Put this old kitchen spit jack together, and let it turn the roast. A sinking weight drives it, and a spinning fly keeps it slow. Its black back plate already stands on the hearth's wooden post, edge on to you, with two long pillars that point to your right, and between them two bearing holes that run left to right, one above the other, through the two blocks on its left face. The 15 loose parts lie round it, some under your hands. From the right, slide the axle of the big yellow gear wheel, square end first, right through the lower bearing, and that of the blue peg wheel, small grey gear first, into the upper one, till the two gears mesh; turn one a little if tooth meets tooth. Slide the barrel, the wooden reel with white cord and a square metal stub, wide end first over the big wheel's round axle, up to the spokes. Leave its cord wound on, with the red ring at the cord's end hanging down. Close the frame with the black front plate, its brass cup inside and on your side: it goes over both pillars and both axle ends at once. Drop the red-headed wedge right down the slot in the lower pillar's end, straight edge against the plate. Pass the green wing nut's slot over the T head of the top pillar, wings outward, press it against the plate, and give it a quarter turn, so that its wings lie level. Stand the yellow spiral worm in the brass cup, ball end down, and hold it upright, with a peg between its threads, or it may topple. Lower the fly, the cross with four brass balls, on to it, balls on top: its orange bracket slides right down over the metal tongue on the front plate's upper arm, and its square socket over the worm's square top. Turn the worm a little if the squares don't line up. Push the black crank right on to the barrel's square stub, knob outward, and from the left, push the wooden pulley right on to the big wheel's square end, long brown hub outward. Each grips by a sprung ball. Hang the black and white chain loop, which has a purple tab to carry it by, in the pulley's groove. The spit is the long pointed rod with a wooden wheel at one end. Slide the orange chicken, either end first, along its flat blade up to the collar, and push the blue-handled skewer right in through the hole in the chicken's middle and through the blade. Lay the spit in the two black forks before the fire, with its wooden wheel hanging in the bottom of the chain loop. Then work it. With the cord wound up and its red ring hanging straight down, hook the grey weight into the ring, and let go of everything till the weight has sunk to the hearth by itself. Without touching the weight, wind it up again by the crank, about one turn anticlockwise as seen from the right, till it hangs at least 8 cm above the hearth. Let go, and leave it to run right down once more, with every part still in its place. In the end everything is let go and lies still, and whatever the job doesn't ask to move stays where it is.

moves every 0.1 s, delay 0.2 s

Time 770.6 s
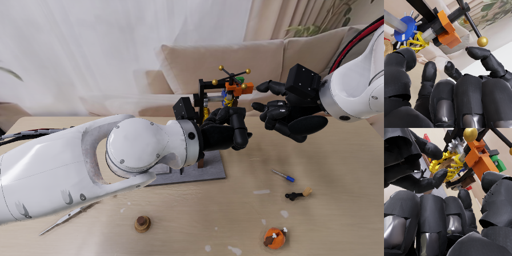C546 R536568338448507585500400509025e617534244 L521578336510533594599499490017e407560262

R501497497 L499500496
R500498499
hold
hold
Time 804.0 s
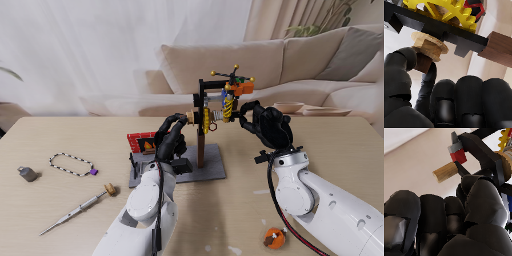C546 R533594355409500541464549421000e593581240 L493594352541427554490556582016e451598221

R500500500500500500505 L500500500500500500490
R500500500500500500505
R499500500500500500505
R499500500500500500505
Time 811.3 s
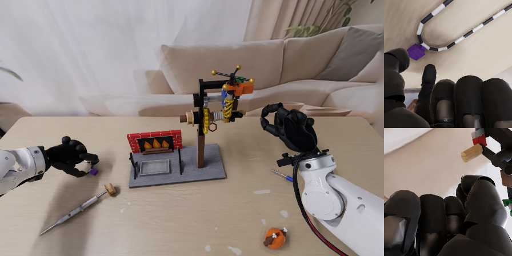C546 R547594353409500541464550421000e599578236 L409649344530595489533501594028e397571244

R500500500500500500505 L502506501
R500500500500500500505 L502506500
R500500500500500500505 L501505500
R500500500500500500505 L501506500
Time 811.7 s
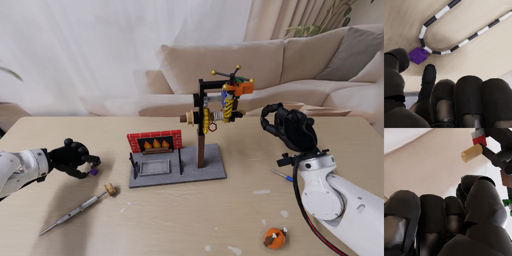C546 R547594353409500541464550421000e599578236 L410651344530595489533501594028e398571245

R500500500500500500505 L501505500
R500500500500500500505 L501505499
R500500500500500500505 L501505500
R500500500500500500505 L501505500
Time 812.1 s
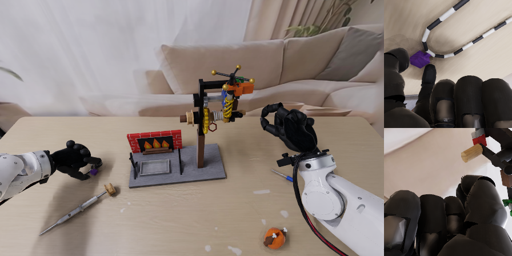C546 R547594353409500541464550421000e599578236 L410653344530595489533501594028e399572246

R500500500500500500505 L500503500
R500500500500500500505 L500503500
R500500500500500500505 L500503500
R500500500500500500505 L500504500
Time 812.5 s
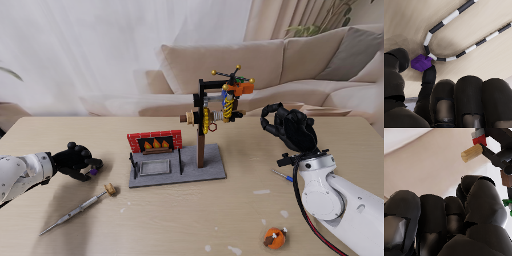C546 R547594353409500541464550421000e599578236 L411655344530595489533501594028e400572247

R500500500500500500505 L500500500
R500500500500500500505 L500500500
R500500500500500500505
R500500500500500500505
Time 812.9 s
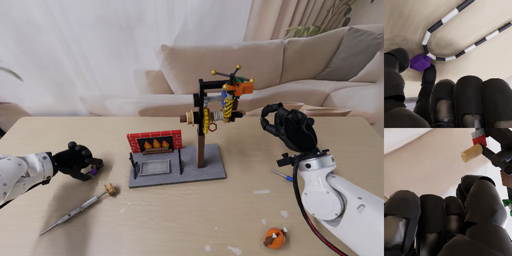C546 R547594353409500541464550421000e599578236 L411655344530595489533501594028e401572247

R500500500500500500505
R500500500500500500505 L500501500500500499474
R500500500500500500505 L500501500500500499474
R500500500500500500505 L499500500500500500491
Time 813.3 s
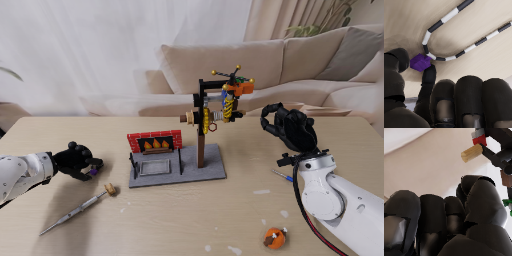C546 R547594353409500541464550421000e599578236 L411655344531594489533500594014e401572247

R500500500500500500505 L500500499500500500491
R500500500500500500505 L500500499500500500491
R500500500500500500505
R500500500500500500505
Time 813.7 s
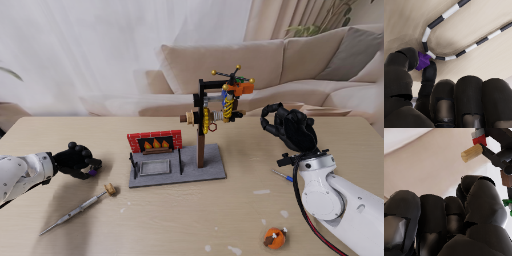C546 R547594353409500541464550421000e599578236 L411655344531595489533500594014e400572246

R500500500500500500505
R500500500500500500505
R500500500500500500505 L500485500
R500500500500500500505 L500471500
R500500500500500500505 L506456501501500497491
R500500500500500500505 L512450500500500494491
R500500500500500500505 L519446499500499491491
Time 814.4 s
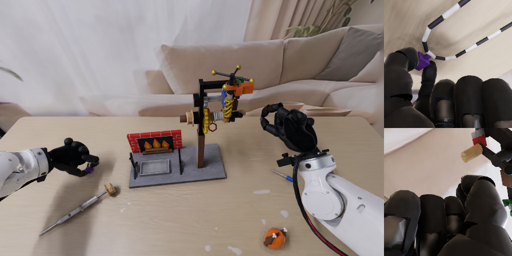C546 R547594353409500541464550421000e599578236 L411645344533594488531501595014e395570242

R500500500500500500505 L523443498500498488491
R500500500500500500505 L525442497499498487491
R500500500500500500505 L524443497499498488491
R500500500500500500505 L527444498499497486491
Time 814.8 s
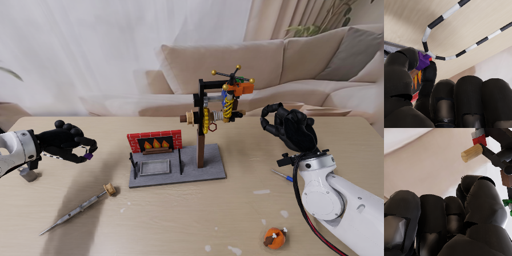C546 R547594353409500541464550421000e599578236 L420622343549586488528498596014e389568235

R500500500500500500505 L529445497499497485491
R500500500500500500505 L533449496498497483491
R500500500500500500505 L536451495498496481491
R500500500500500500505 L540455494498496479491
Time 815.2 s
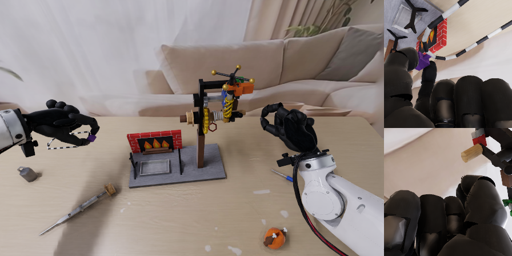C546 R547594353409500541464550421000e599578236 L432600342569572489521495598014e386566231

R500500500500500500505 L543457494497496478491
R500500500500500500505 L546460494497495476491
R500500500500500500505 L549461493497495475491
R500500500500500500505 L552467492496495473491
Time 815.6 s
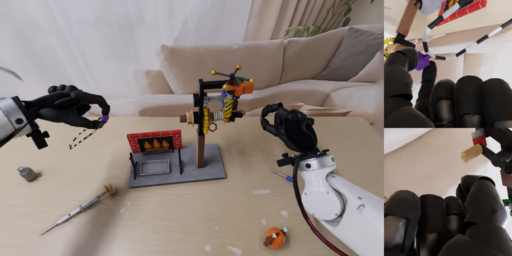C546 R547594353409500541464550421000e599578236 L449582341589545493511493599014e388570228

R500500500500500500505 L554470492497494471491
R500500500500500500505 L557487491496494470491
R500500500500500500505 L558501490496494469491
R500500500500500500505 L557521490495495470491
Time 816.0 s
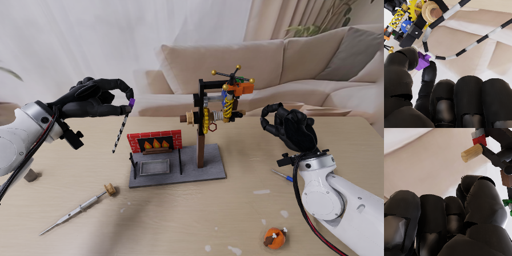C546 R547594353409500541464550421000e599578236 L470570339600505501499496600014e399581225

R500500500500500500505 L555533491495495472491
R500500500500500500505 L532525495496497484491
R500500500500500500505 L511510497498500496491
R500500500500500500505 L498498502
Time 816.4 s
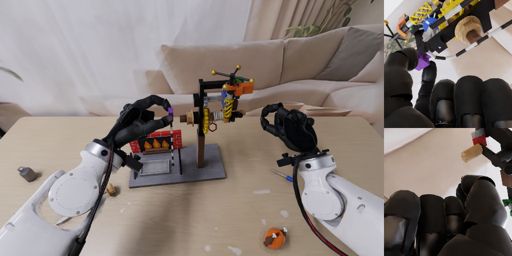C546 R547594353409500541464550421000e599578236 L490580335595470509492504600014e415593221

R500500500500500500505 L499498501
R500500500500500500505
R500500500500500500505
R500500500500500500505
